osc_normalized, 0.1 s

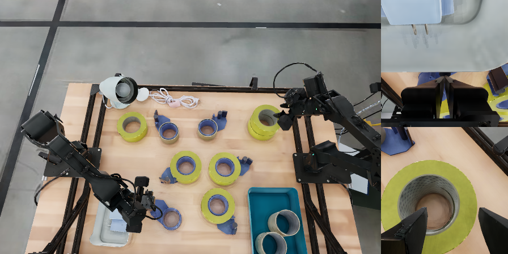R 189 -322 139, 34 48 -81, 81 -59 0, 49. L -182 175 62, -4 -42 -90, 100 -6 -1, 0. Camera -305 20 1040, 42 1 -91, 2 -100 0

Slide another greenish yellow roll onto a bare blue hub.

[0.031, 0.001, -0.011, -0.013, -0.002, -0.037, -0.21, 0.000, 0.000, 0.000, 0.000, 0.000, 0.000, 1.00]
